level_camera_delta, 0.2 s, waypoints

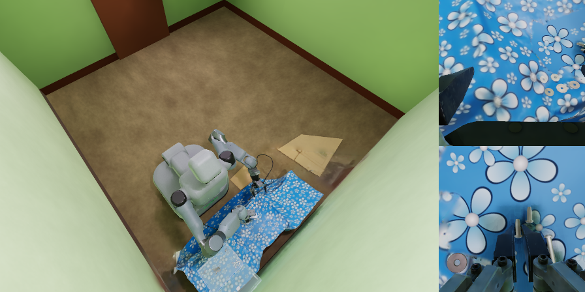R 254 1858 324, 35 94 2, 4 0 -100, 9. L 337 1752 486, 31 59 -75, -91 -4 -41, 101. Camera 1860, 0 88 48, 100 0 0

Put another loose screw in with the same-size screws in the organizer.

R500500500500500500491
